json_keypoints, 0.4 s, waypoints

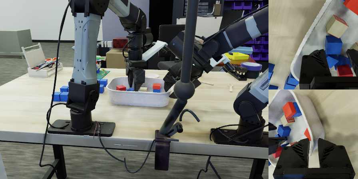R 193 -28 58, 62 32 -72, -40 -66 -64, 17. L 279 113 49, -1 1 -100, -90 -44 0, 46. Camera -547 22 349, 93 10 -36, 11 -99 0
{"right": {"points": [119.1, -66.2, 144.0, 200.6, -15.6, 69.6, 186.0, -39.6, 46.2]}, "left": {"points": [280.2, 112.3, 169.3, 249.7, 98.8, 49.4, 308.8, 127.9, 49.2]}}

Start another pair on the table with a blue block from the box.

{"right": {"points": [119.0, -66.3, 143.8, 200.2, -15.8, 69.2, 185.9, -39.4, 46.3]}, "left": {"points": [282.1, 111.4, 155.6, 251.7, 98.5, 35.7, 310.6, 126.9, 35.5]}}
